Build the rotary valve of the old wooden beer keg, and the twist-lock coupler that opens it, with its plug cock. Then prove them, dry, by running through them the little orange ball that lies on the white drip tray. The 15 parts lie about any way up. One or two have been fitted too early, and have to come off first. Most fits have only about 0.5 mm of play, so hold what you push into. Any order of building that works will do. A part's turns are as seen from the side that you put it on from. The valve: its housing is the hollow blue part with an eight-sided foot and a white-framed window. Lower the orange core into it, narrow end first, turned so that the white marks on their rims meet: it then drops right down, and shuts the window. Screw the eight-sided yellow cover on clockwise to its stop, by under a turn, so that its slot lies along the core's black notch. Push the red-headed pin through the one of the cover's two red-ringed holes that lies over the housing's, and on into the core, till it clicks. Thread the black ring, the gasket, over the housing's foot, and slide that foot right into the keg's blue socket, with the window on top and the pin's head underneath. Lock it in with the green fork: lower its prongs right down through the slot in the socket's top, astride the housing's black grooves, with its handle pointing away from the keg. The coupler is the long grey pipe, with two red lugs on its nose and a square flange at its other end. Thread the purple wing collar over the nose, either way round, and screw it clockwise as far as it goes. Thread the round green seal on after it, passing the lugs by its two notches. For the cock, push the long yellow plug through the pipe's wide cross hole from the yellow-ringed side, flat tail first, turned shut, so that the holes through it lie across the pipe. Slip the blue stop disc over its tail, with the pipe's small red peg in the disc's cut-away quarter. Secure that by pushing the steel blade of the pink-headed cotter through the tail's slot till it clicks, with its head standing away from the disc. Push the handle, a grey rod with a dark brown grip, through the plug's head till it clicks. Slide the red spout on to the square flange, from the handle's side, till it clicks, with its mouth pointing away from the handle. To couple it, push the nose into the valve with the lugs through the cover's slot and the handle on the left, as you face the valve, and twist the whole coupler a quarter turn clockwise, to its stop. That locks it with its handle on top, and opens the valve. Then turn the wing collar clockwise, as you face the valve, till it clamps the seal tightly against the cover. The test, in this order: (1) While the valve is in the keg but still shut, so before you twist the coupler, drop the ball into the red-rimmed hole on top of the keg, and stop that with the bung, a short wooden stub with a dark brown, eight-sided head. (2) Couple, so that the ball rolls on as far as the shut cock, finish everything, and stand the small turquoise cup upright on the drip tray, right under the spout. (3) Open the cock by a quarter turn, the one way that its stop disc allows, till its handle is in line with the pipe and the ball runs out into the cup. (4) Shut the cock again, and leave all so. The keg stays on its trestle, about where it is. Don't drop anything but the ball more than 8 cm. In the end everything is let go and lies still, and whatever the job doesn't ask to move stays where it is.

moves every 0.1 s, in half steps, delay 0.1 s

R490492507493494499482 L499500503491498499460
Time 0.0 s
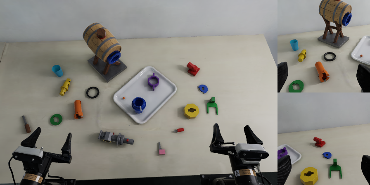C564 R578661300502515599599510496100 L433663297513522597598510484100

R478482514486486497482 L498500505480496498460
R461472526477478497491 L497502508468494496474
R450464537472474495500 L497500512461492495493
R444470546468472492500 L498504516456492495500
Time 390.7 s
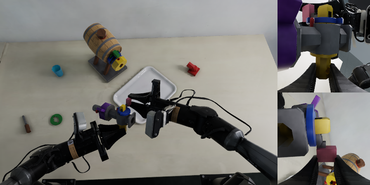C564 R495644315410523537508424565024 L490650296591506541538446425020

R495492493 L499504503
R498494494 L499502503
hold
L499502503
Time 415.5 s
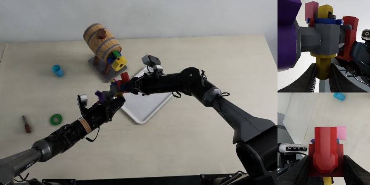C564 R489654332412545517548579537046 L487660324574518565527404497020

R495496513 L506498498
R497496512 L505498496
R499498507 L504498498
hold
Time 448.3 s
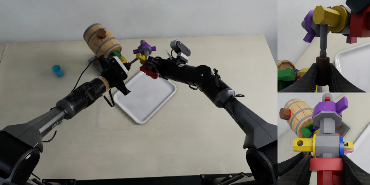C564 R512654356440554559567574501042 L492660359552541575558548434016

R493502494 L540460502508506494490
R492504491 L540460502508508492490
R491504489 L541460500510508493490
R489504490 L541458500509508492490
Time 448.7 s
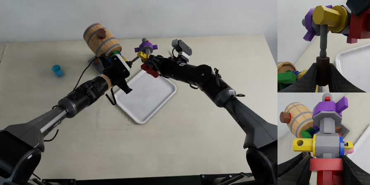C564 R513654357441553560567574501042 L493660360550542575558547434016

R488504488 L540458498512510493490
R488504488 L539460499511510491490
R488504488 L539460499511510491490
R488504488 L539460499511510491490
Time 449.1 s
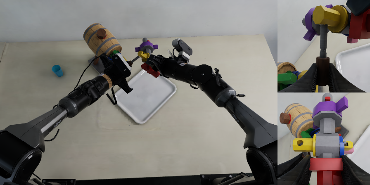C564 R513653357441553560567574500042 L494659361550543575558548434016

R488504488 L539460499511510491490
R488504488 L539460499511510491490
R488504488 L538460497511510491490
R488504488 L538460497513512490490
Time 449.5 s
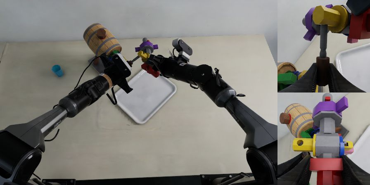C564 R513653357441553561567574500042 L494659361549543575558548434016

R488504488 L540460496513512490490
R488504488 L539460499511510491490
R488504488 L538462497511510491490
R488504488 L536462498511510491490
R488506488 L535464496511510491490
R488506488 L535464496511510491490
R488506488 L535464496511510491490
R488506488 L535464496511510491490
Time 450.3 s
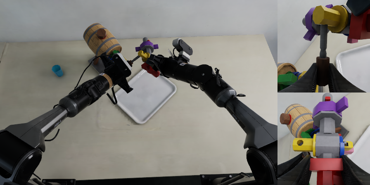C564 R514653357441553561567574500042 L494659361549543575558548434016

R488506488 L535464496511510491490
R488506488 L535464496511510491490
R488506488 L535464496511510491490
R488506488 L535464496511510491490
R488506488 L535464496511510491490
R488506488 L500500500500500500490
R488506488
R488506488 L503496501
R488506488 L504496500
R488506488 L504496500
R489506490 L505496502506506498490
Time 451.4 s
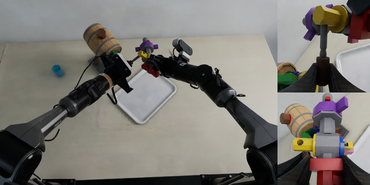C564 R514653357441553561567574500042 L494659361549543575558548434016

R489504490 L507494506510510493490
R489504490 L508492508512512493490
R492504492 L508492509512512493490
R503502503 L502502510506504498490
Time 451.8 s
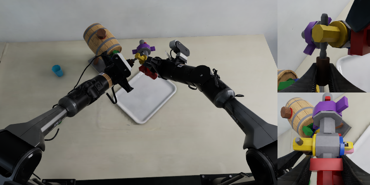C564 R511654355439554558567574502042 L495657361554538575556550434016

R503504503 L501502508
R503504503 L499502507
R503502503 L499504507
R504500505 L497504508
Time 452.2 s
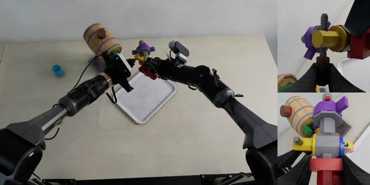C564 R511654355439554557568573503042 L496657361556536575555552434016

R505498507 L495504509
R507498506 L493506509
R508496508 L491508508
R508496508 L491508508
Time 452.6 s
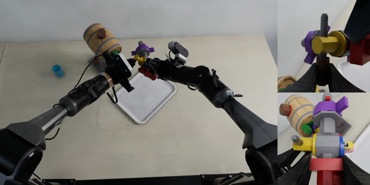C564 R511655354439555557568573503042 L497656361557536574555552434016

R507496506 L494508507
R505496507 L493508505
R504496505 L493508503
R504496505 L493506503
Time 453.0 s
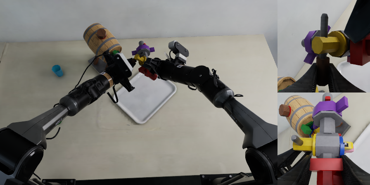C564 R511655355439555557568573503042 L497656361557535574555551434016

R503496503 L493506503
R503496503 L493506503
R503496503 L493506503
R503496503 L494506502
R503498503 L494506502
R503498503 L494504502
R503498503 L494504502
R503498503 L494504502
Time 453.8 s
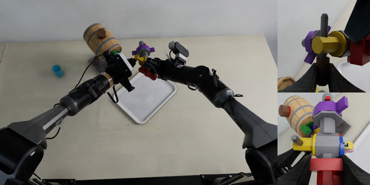C564 R511655355439555557568574502042 L497656361557535574555551434016

R503498503 L494504501
R503498503 L494504501
L494504502
L494504502
L496504500
L496504502
L496504502
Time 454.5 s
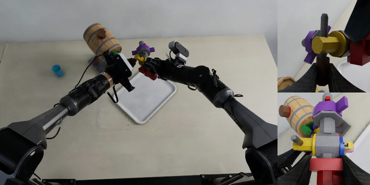C564 R511655355439554557567574502042 L497656361557535574555551434016

L496504500
L496502502
L496502502
L496502502
L496502502
R498500501 L500500500497500503490
R497502499 L503496501
R496502500 L507490501
R496504500 L512488502
R495504498 L511490500
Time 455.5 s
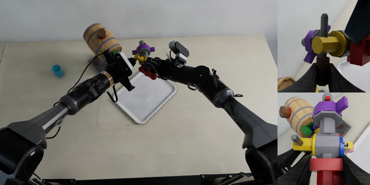C564 R511655355439554558567574502042 L497656362556537574555551433016

R495506498 L510492498
R494506496 L508494499
R494506496 L508494499
R494506496 L508494499
R494506496 L507494497
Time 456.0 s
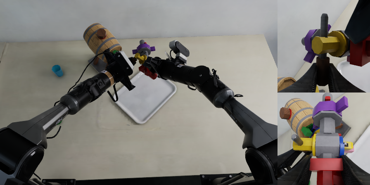C564 R511654355439554559567574502042 L498656362556537574555551433016

R494506496 L507494497
R496506495 L507494497
R496506495 L507494497
R496504495 L507494497
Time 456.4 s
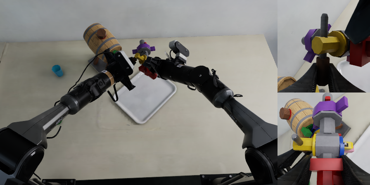C564 R511655356440554559567574502042 L498656362555538574555550433016

R496504495 L506494498
R496504495 L506494498
R496504495 L506494498
R496504495 L506494498
R497502497 L506494498
R497502497 L506494498
R497502497 L506496498
R497502497 L506496498
R497502497 L504494498
R497502497 L504496498
R497502497 L504496498
R497502497 L504496498
L504496498
L504496498
L504496498
L504496498
L504496498
L504496498
L504496498
L502498499
L504496498
R497502497 L506494499503502501490
R495504498 L509492501
R493506499 L510490502
R490508498 L511486504503502501490
R493508499 L508490503
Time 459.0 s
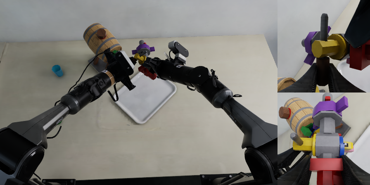C564 R510655355440554559567574502042 L498655362555538574554551434016

R495506498 L505492502
R497506497 L505494502
R497506497 L505494502
R497506497 L505494502
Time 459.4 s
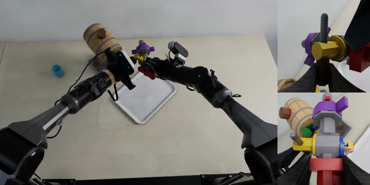C564 R510655356440554559567574502042 L498655362555538574554552433016

R497506497 L505494502
R497506497 L505494502
R496506495 L504494500
R496506495 L504494500
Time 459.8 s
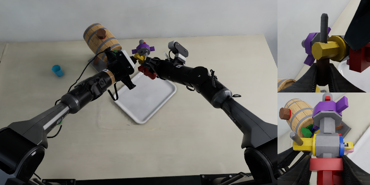C564 R510655356440553559567574502042 L498655363555538574553552434016

R496504495 L504496500
R496504495 L504496500
R496504495 L504496498
R496504495 L504494498
R496504495 L499498498
R496504495 L495504498
R496504495 L490506498
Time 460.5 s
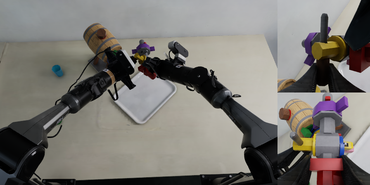C564 R510655356440553560567574502042 L498655363555538574553552434016

R496504495 L488510497
R496504495 L491510495
R498502496 L494506496
L497504497
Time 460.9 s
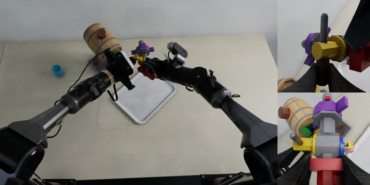C564 R510656356440554559567574501042 L498656362556538574553552433016

L497504497
L497504497
L497504497
L497504497
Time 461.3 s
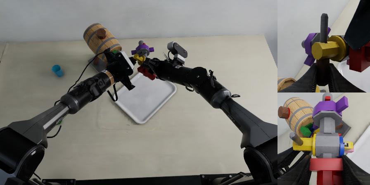C564 R510656355440554559567574501042 L498656362556538574553552433016

L497502497
hold
hold
hold
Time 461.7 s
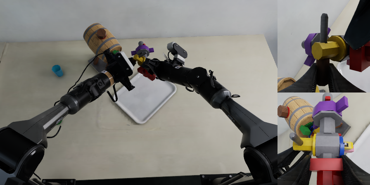C564 R510656355440554559567574501042 L498656362556537574553552433016

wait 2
L498500501501500502515
L498500501501500502515
R504496505 L498500501501500502510
R514492518505510502490
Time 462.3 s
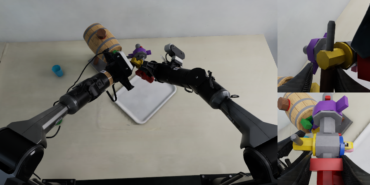C564 R508657353437555555568573503042 L497656362556537574554552434030

R513492516503510503490
R513492516503510501490
R513492516503508501490 L493498488500500500500
R513492514503508501490 L483492477499500498500
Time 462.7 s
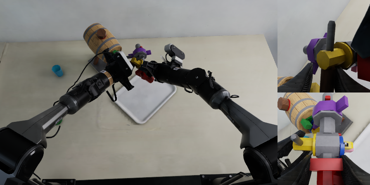C564 R508657353437555555568574503042 L497656362556537574553552434030

R513492514504508500490 L463488459497498497540
R513494514503508501490 L448486446495496498540
R513494514503508501490 L453496453494496501525
R513492514503506501490 L439526461485486506506
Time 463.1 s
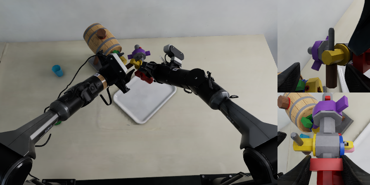C564 R507657352437555555568574503042 L492650356557535575555551434068

R512492512503506501490 L425546467477476508500
R508494509 L428552474476476510500
R507498506507500495490 L421556473474472511500
R504502500510496487490 L417556468474468509500
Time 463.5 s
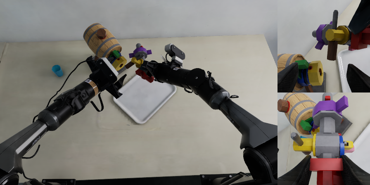C564 R508657353438555556568574503042 L485651352551539577560548436071

R503504497511496484490 L422552471475470508500
R501508493515492478490 L419554468475470508500
R501510491518490475490 L414554463475468508500
R500510489516490478490 L421552464477472508500
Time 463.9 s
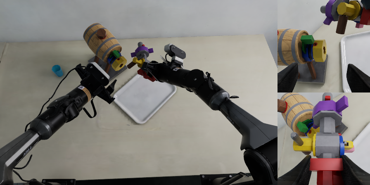C564 R510658354442556559574567508042 L474656347538548579569542441071

R501508491518488477490 L420554461475470507500
R501506491521488473490 L416556456472468506500
R502504495522488475490 L425556456474472505500
R502500495524488474490 L425560452473472503500
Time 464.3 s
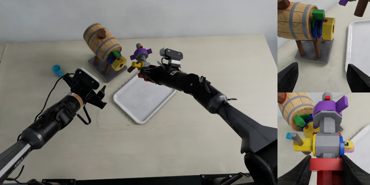C564 R510660352446558561581556518042 L463659342526555579578537449071

R502498495526488476490 L424562446471470504500
R501496497523490477490 L433556451474472505500
R503494497527490477490 L432558444472470501500
R504492498529488477490 L431562441471468499500
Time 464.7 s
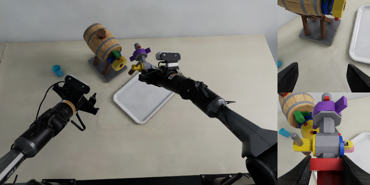C564 R510660351449557564585545528042 L454664337517562576584532456071

R504492498526490480490 L439558446473472498500
R506486499528490479490 L440562443471470497500
R509482501534490477490 L439564435468468496500
R506484499529492481490 L450556445471474499500
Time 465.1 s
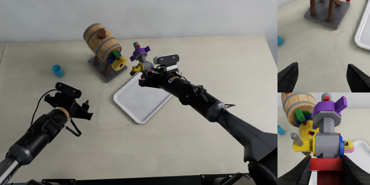C564 R511660351451554569587532537042 L446669330508569572590525465071

R513480501531492482490 L451558443468474496500
R520476500537492480490 L452562438467470495500
R533468501542494477490 L451566432462468492500
R542462501548494479490 L455568430458466490500
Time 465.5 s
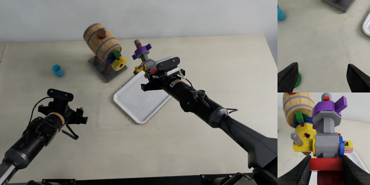C564 R514657351454547576588513545042 L439675323501578562596516478071

R550456500549496481490 L460562439458468488500
R556452498547498484490 L465560445458470488500
R555450491547498484490 L469558459456470489500
R554448488549496481490 L470554471455472487500
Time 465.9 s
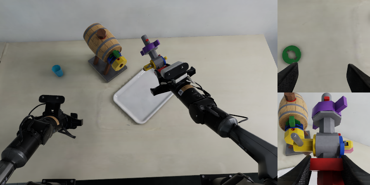C564 R523653350457533584588493548042 L433682316498588548600505495071

R546448480550494479490 L466550491456472489500
R538448473550490479490 L461548501454474489500
R526452465546488480490 L451550512455474491500
R517456460543486479490 L442554516453476492500
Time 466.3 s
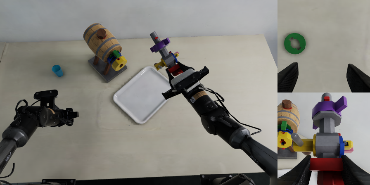C564 R532646347457516589584472546042 L427687319498595531599498512071

R508466468533488486490 L453548507463484494500
R504472468529486485490 L451548502463488496500
R499476463527486486490 L445552500463488496500
R496478460527484486490 L437554501462488497500
